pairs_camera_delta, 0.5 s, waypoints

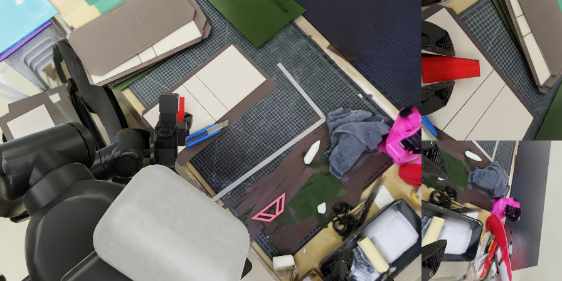R 377 285 777, 47 -52 72, 82 55 -14, 92. L -102 -82 1024, 3 -45 89, 100 7 0, 39. Camera 1024, 0 -24 -97

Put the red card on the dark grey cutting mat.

L: position x=+146 y=+30 z=-20 rotation rx=+1.1 ry=+9.9 rz=+35.7 grip=-39
